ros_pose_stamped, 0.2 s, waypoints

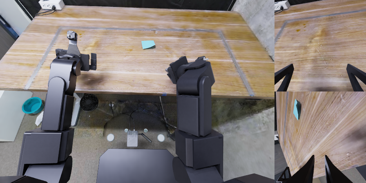R 548 -112 86, 63 33 -70, -54 -47 -70, 19. L 617 266 95, 85 8 -51, 0 -99 -15, 99. Base. Camera 217 27 492, 49 -1 -87, 1 -100 2
right_pose: {position: {x: 0.5481, y: -0.1118, z: 0.0862}, orientation: {x: -0.827, y: 0.409, z: -0.225, w: 0.313}}
right_gripper: {position: 0.0193}
left_pose: {position: {x: 0.6170, y: 0.2664, z: 0.0949}, orientation: {x: -0.869, y: 0.036, z: -0.489, w: 0.065}}
left_gripper: {position: 0.0992}
base: {forward: 0.0000, left: 0.0000, turn_left: 0.000}

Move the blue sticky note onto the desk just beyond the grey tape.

right_pose: {position: {x: 0.5480, y: -0.1111, z: 0.0857}, orientation: {x: -0.829, y: 0.411, z: -0.217, w: 0.313}}
right_gripper: {position: 0.0190}
left_pose: {position: {x: 0.6170, y: 0.2660, z: 0.0948}, orientation: {x: -0.873, y: 0.036, z: -0.482, w: 0.065}}
base: {forward: 0.0097, left: 0.0000, turn_left: 0.000}
